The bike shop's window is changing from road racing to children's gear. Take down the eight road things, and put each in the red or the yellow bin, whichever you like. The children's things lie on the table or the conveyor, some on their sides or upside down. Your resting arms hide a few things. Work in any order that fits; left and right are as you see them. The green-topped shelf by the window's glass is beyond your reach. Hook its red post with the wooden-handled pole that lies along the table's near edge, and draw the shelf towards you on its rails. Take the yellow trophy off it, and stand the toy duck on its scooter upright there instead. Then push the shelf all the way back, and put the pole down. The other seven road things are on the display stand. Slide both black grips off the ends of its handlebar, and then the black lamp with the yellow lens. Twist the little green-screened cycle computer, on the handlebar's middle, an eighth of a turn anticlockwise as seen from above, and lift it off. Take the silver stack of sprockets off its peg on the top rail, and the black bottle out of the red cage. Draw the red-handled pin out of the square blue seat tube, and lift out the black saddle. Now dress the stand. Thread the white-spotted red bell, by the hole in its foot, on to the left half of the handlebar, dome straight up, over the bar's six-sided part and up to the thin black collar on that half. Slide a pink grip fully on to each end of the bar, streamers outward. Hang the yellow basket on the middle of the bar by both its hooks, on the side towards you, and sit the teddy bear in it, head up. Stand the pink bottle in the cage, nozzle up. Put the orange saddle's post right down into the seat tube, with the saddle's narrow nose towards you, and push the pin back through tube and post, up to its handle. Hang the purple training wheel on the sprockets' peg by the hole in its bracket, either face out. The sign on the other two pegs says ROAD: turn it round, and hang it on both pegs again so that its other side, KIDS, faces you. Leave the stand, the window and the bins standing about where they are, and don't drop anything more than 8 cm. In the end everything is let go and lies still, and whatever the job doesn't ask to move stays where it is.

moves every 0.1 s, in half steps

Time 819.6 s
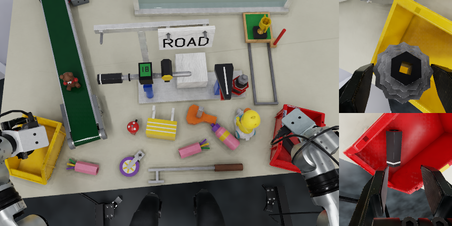C574 R585682281513597519578478559038e576634234 L406682290505589545516544412062e426648229

L480558493498492504490
L486556495
L484542497
L484536493
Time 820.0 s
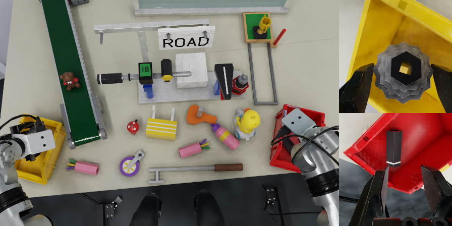C574 R585682281513597519578478559038e576634234 L406691290505589545517544412062e426651230

L484528493
L486526495
L486516495
L484506493
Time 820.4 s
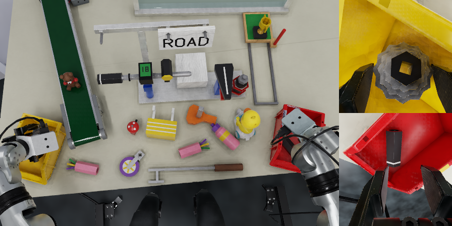C574 R585682281513597519578478559038e576634234 L406695290504589545517543411062e427653230

L484498495
L486498495
L486498495
L486496495
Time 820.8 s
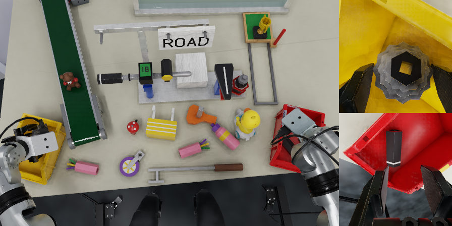C574 R585682281513597519578478559038e576634234 L405696290504589545517543412062e427653230

L488496497
L490498498
L494498498
L498496500
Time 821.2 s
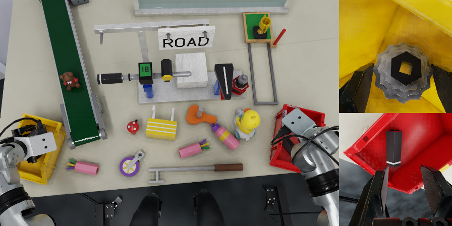C574 R585682281513597519578478559038e576634234 L404696289502589545518543412062e427653230

hold
L500498500500500500514
L500500500500500498514
L500500500500500498510
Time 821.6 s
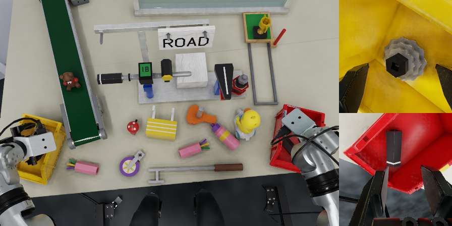C574 R585682281513597519578478559038e576634234 L404695289502589545518544412074e427653230

hold
hold
hold
hold
hold
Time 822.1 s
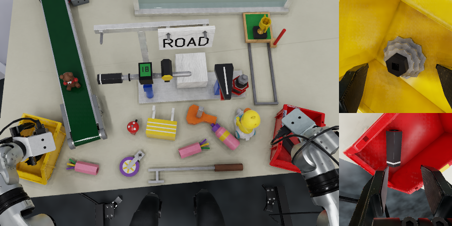C574 R585682281513597519578478559038e576634234 L404695289503589545518544412074e427652230

hold
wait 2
L502480500
L502458500
L500430502
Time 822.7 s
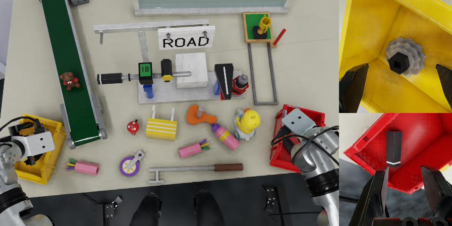C574 R585682281513597519578478559038e576634234 L404691289503590544518543411074e426651230

L498414502
L515416515504502498500
L533426526506504494500
L562442547511508488500
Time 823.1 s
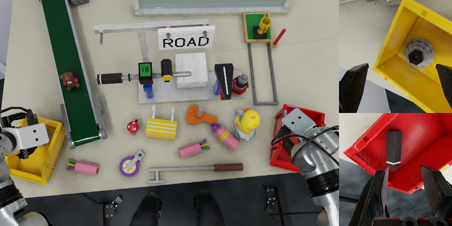C574 R585682281513597519578478559038e576634234 L408677293506588547517545412074e426647232

L579450560513510485500
L595460566513512483486
L599462567511512482486
L607460567511512484483
